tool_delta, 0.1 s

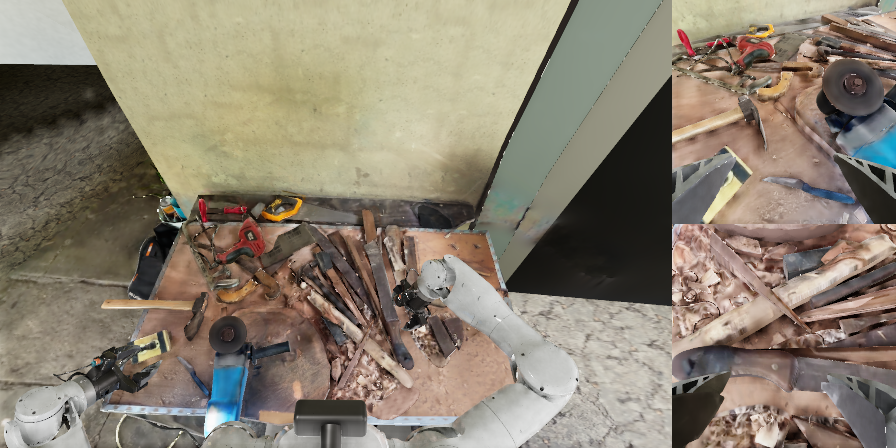R 215 1019 470, -34 94 -5, -28 -6 96, 79. L -521 964 319, 39 60 70, 87 1 -49, 79. Camera 1174, 1 77 64, 100 -1 0

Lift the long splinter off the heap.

R537500544517493479500
